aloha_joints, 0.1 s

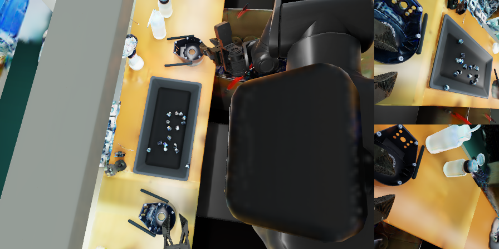R joints 17 -65 65 -104 -81 -61 -63, 174 -508 108, 44 -62 -64, -82 -58 0, 34. L joints 16 59 -38 -85 13 -22 -28, 205 214 62, 22 -73 -64, -96 -28 0, 35. Camera 183 26 1014, 3 -19 -98, -99 -14 0
[0.281, 1.031, -0.655, -1.482, 0.232, -0.387, -0.494, 0.37, 0.299, -1.133, 1.127, -1.807, -1.415, -1.072, -1.100, 0.36]

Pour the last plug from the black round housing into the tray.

[0.352, 1.141, -0.627, -1.548, 0.293, -0.419, -0.469, 0.37, 0.299, -1.133, 1.127, -1.807, -1.415, -1.072, -1.100, 0.37]
